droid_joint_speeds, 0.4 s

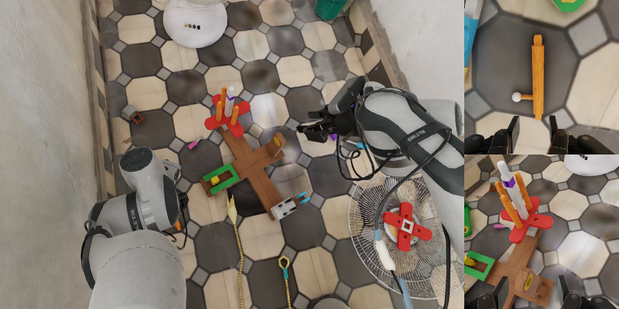R joints -16 -2 5 -134 57 139 -89, 573 -217 266, 42 48 -77, 61 -77 -15, 60. L joints -8 11 9 -140 -7 135 -7, 414 209 78, -25 -5 -97, 22 -98 -1, 38. Camera 308 115 1003, 27 -14 -95, -21 -97 8

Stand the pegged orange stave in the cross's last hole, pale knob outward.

[-0.01, -0.07, -0.04, -0.05, -0.03, 0.00, -0.53, 0.33, 0.00, 0.00, 0.00, 0.00, 0.00, 0.00, 0.00, 0.57]
